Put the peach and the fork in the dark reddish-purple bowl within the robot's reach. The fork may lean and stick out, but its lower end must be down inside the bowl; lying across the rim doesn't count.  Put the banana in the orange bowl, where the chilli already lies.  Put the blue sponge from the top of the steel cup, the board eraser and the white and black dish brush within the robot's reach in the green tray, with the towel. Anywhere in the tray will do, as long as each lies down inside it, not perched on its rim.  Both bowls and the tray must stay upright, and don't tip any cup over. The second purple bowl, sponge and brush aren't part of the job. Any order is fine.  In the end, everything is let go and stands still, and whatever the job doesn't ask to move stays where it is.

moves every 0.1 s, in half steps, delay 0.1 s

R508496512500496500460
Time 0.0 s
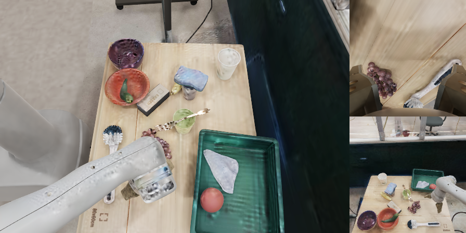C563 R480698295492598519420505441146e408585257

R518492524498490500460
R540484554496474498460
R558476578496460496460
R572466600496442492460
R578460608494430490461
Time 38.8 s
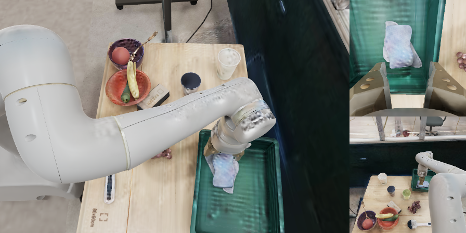C563 R534688315502600497401503512077e450580301

R430468620494520500500
R430468618492520500500
R428466618492522502500
R428466620492524502500
R428468620492526502500
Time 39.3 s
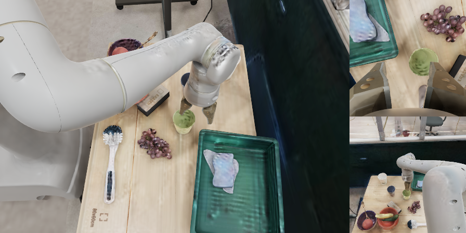C563 R514682344499599489406503535077e445565312

R426476624494524504500e500480552
R426484622494522504500e504488554
R426500618494520504500
R428510616494520504500
R444540588496514504500
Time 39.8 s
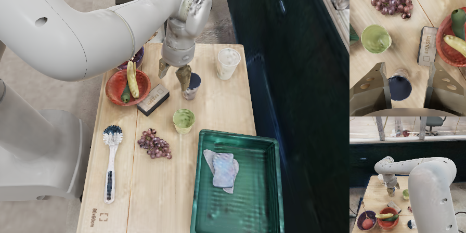C563 R495679374492598484418503557077e446561326

R460564562496510504500
R478588528496508504500
R490600512498506504500
R496578496
R498552496
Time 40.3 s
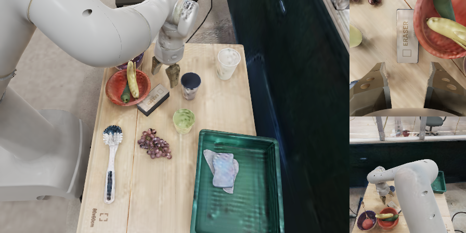C563 R488696385488598482423502564077e452568336

R502524498
R500510498
hold
hold
R500516496
R498530494
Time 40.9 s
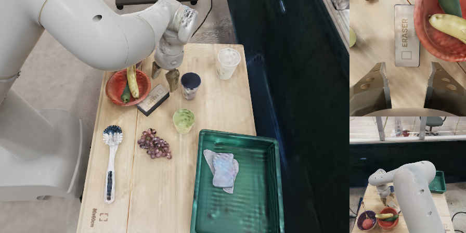C563 R488701385488598482423502564077e455572337

R494544490
R492552488
R494542488
R496528490
R500512494500500500460
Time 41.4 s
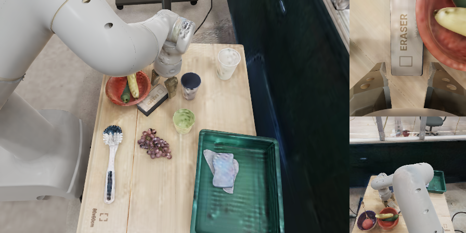C563 R487711384488598482423502564077e457576339

R500504494500500500460
R500502496500500500460
R500500496500500500460
R500500496500502500460
R500500496500502500460
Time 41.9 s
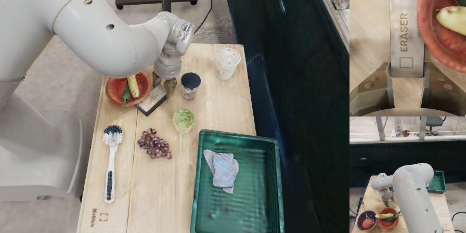C563 R486712383488598482423502564055e457576338

hold
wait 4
R504496486
R508492474
R512472462
R512456458
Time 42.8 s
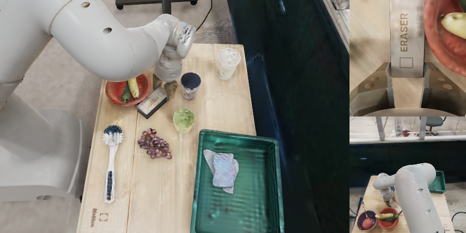C563 R487711379487598482423502564055e456575336

R512432470
R508416486
R512402486
R516398478
R532418442500496496490
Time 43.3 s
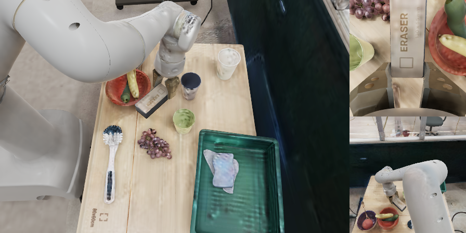C563 R489692372487597481423502564055e450566327

R544440408500492498490
R552464380500474498490
R554480372502454498490
R552488370500438498490
R552488370500430498490
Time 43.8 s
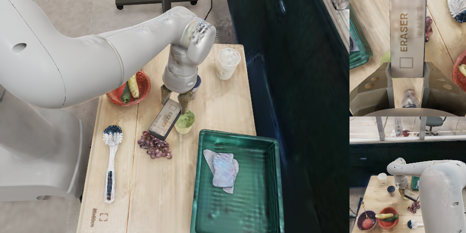C563 R500682346494598479407502538055e442561314

R550486380500428498490
R548484382500426498490
R546486386500424498490e466506432
R546486386500426498490e466510430
R544492390502426500490
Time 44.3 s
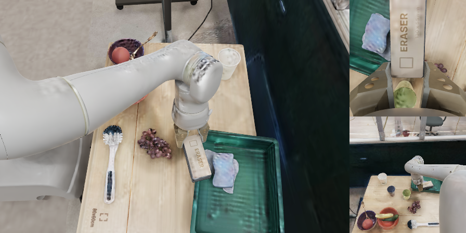C563 R514679316510598480406502465055e435561298

R544496388502426500490
R546498378500426498490
R546500368500428498490
R544510374500440500490
R540522384500450500490
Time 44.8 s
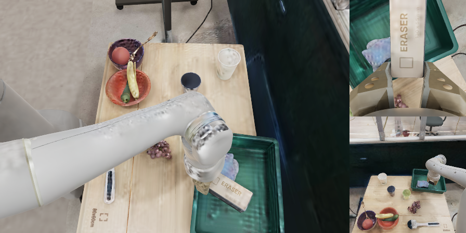C563 R527678287520598492454502411055e428566283

R528546422502462500490
R514562452502476500490
R506556482500488500490
R502542494
R502522500
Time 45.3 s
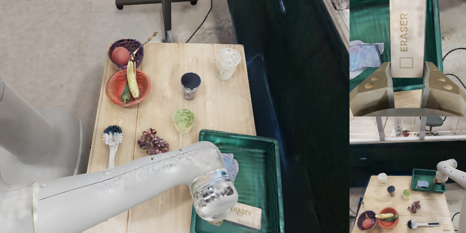C563 R532688274522598498479502402055e430577276

R500508500
hold
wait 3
R502514500
R502528500
R498560500
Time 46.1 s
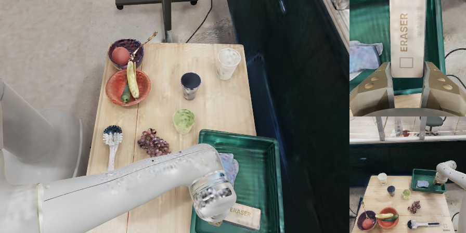C563 R532692273522597498479502402055e431579275

R498582500
R496580502
R496564504
R500540504
R500528504
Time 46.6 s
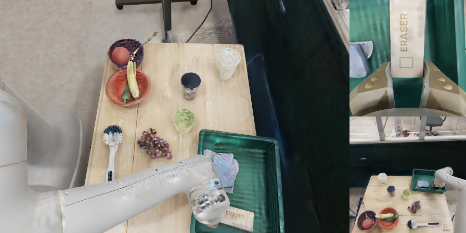C563 R532708273522598498479502402055e435586275

R502512502500500500514
R500504502500500500513
R502500502500500500510
hold
hold
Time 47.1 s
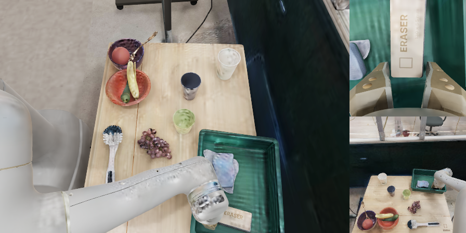C563 R532710273522598498479502402066e435587275

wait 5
R496486500
R494470500
R494438502
R494416502
R492404504502500498481
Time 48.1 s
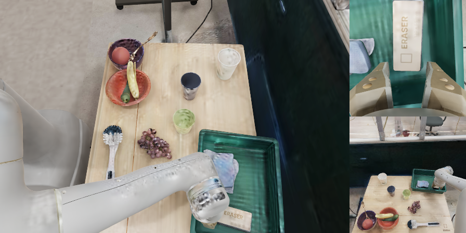C563 R530703274521598497479502402066e433583275

R488404506502500498481
R456424522500504498490
R424444538500508500500
R398468548500522502500
R388484552502538504500
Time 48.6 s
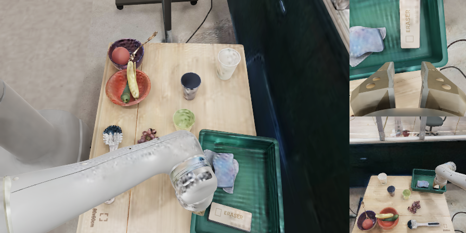C563 R518686280520598497472503404047e422569275

R382500556504548506500
R384510556504556506500
R386522556506560508500
R386530556508562508500e474488496
R384532556508562506500e470492490
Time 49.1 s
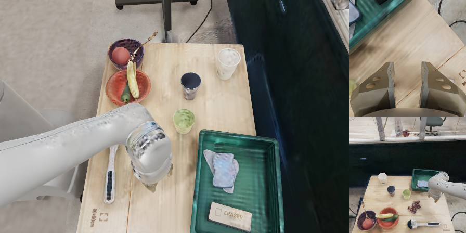C563 R487690293510599493427503432047e411558276

R384530556508562506500
R384524554508558504500
R384520556510554502500
R396516548508542502500
R410514540504530500500
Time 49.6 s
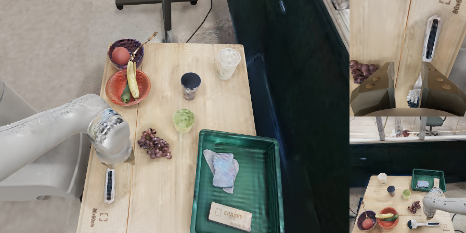C563 R457698308503600498402503482047e404555275

R442512528502516500500
R466510516502506500500
R486506506
R496500502
R500498500
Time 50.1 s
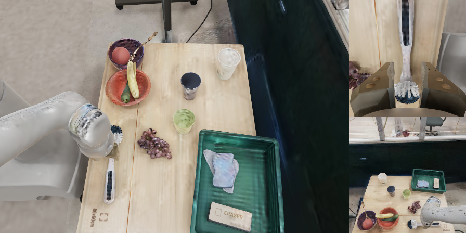C563 R446701313503600499400503494047e402554275

hold
R500518502
R500536502
R496556500
R496566500
R494552502
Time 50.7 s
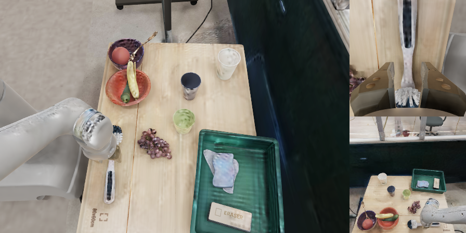C563 R446708313504600499400504494047e406558274

R494534502
R496516500500498500460
R498506500500498500460
R498502500500500500468
R498500500500500500480
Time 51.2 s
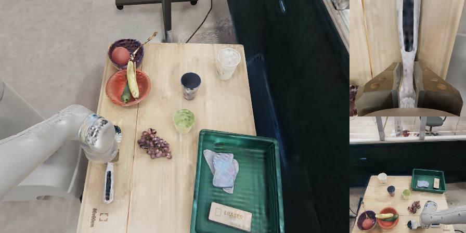C563 R446714313503600499400503493021e411563274

R500500500500500500480
R500502500500500500480
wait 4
R500484500
R500468500
R502432498
R502404498
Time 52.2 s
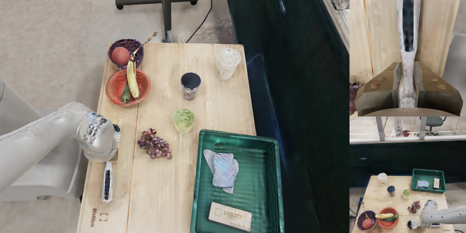C563 R445710313502600500400502493021e409560274

R528404494
R552416492
R590442484500502494490
R620458476500504492490
R630476476500504494490
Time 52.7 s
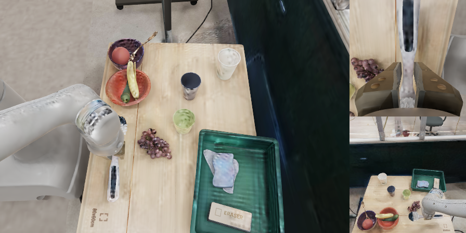C563 R458691310505600499400505493021e400552276

R632488478500502494490
R634492478502502494490
R634492478502502494490
R632488478500504494490
R632488480500502492490
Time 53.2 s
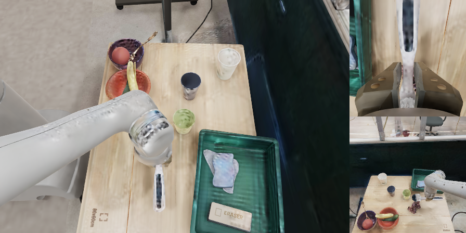C563 R493687303511599500401511495021e415560277

R632488482500502492490e564550510
R632488478500504494490e566556514
R634494478502502492490
R632496480502502492490
R632500480500502494490
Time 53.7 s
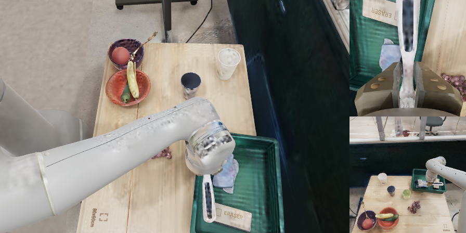C563 R527683297518598500402518496021e432574282

R634502480500502494490
R628510484
R624516484500502496490
R592534490
R562548496
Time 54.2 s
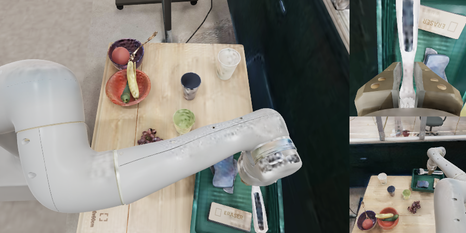C563 R560683291523597499403523497021e451594293

R528546498500500500490
R508542502e508528502
R500520498
R500506498
hold
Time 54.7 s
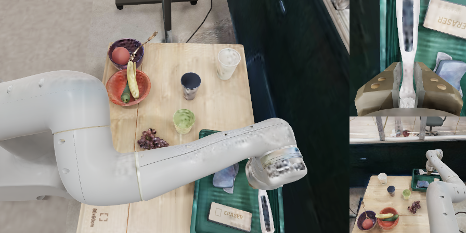C563 R565692291523597499403523497021e458607297

R500496498
hold
hold
R502496500
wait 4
R500514500
R500528500
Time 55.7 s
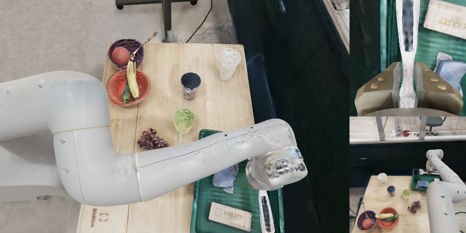C563 R565692291524597499403524497021e458608297

R498562500
R496588498
R494586498
R494568498
R498544498
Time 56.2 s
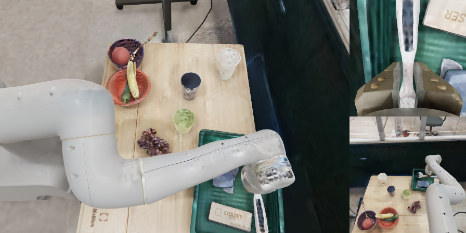C563 R566706291524597499403524498021e459614297

R498532500
R500516500500500500514
R500508500500500500513
R500504500500500500510
R498504502
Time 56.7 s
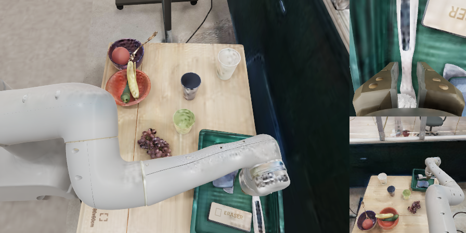C563 R565711290524597499403524498032e459617297

R498504502
hold
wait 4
R498488500
R496474500
R490438498
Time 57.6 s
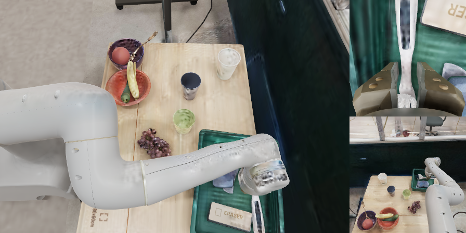C563 R565711291523597499403523498032e459616297

R486410496
R492388494
R496382496
R498392498
R500402498
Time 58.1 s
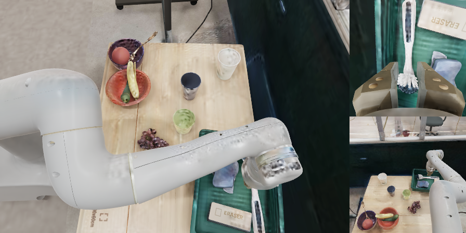C563 R562689291523597499403523498032e455602295

R502430496
R504452500
R502478500
R502490500
R500496500
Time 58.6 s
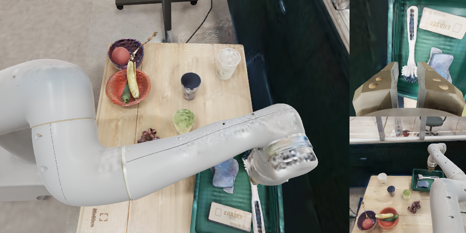C563 R562676291523597499403523498032e454596296

R500496500
R502496500
R502496500
hold
hold
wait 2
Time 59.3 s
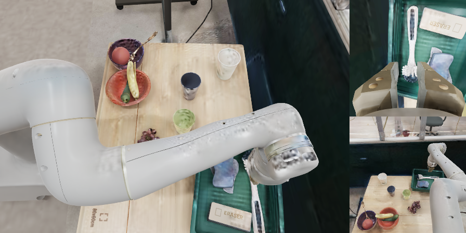C563 R562676291523597499403523498032e454596296

hold
hold
hold
hold
hold
